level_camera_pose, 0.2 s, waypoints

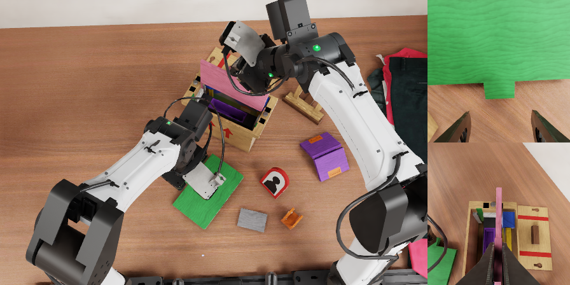R 43 643 405, -57 74 34, 47 -5 88, 7. L -68 834 245, 3 100 6, -61 6 -79, 55. Camera 896, 0 93 36, 100 0 0
R511661351443574534547495588007 L483708311503600506439506421055

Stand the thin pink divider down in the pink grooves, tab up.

R511662352444576533547496588000 L483708311503600505439506421056
